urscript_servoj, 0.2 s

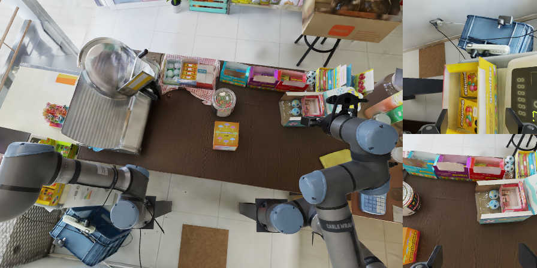R joints -73 -53 -113 -78 82 16, 366 -403 415, 48 0 -88, -2 -100 -1, 87. L joints -6 -123 -79 -93 107 273, 119 901 103, -33 -37 -87, 16 88 -44, 70. Camera 74 0 1195, 28 2 -96, 2 -100 -2
servoj([-1.2754, -0.9175, -1.9642, -1.3566, 1.4378, 0.2785]) # right
rq_move(1) # right
servoj([-0.1069, -2.1433, -1.3847, -1.6282, 1.8595, 4.7648]) # left
rq_move(51) # left

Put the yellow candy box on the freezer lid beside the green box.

servoj([-0.1160, -2.1085, -1.3910, -1.6008, 1.8557, 4.7664]) # left
rq_move(0) # left
